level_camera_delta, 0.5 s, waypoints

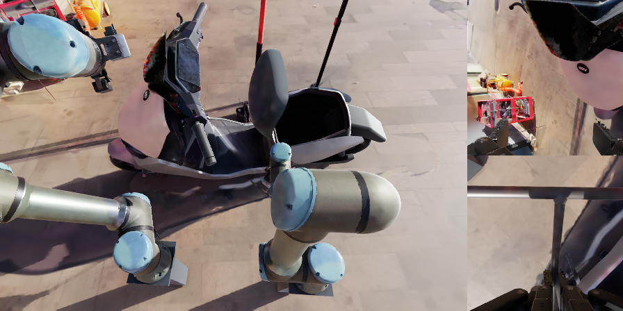R 194 1009 501, 9 99 12, -73 -1 68, 8. L -337 358 512, -30 59 75, 23 81 -54, 88. Camera 1568, -1 84 54, 100 1 0

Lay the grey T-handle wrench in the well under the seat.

R661335546520575499492 L500500500
